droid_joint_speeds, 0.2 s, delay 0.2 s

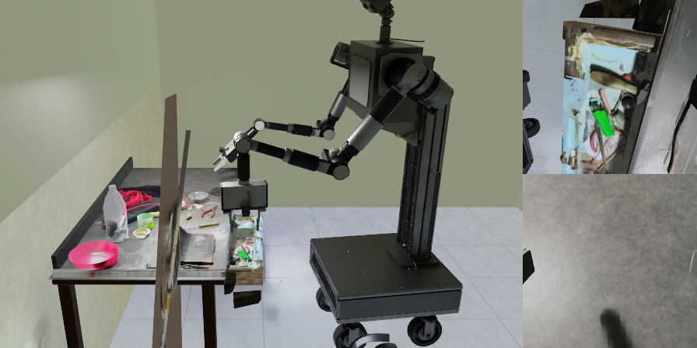R joints 111 -78 -88 -78 15 51 -6, 716 -412 73, 74 0 -67, 0 -100 0, 82. L joints -125 -100 89 -74 9 109 -93, 666 402 126, 0 0 -100, 100 1 0, 82. Torso joints 530. Base. Camera 830 1927 881, -13 -93 -34, -99 14 0

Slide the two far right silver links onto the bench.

[0.00, 0.00, 0.00, 0.00, 0.00, 0.00, 0.00, 0.00, 0.00, 0.00, 0.00, 0.00, 0.00, 0.00, 0.00, 0.00, 0.000, 0.047, -0.008, -0.08]
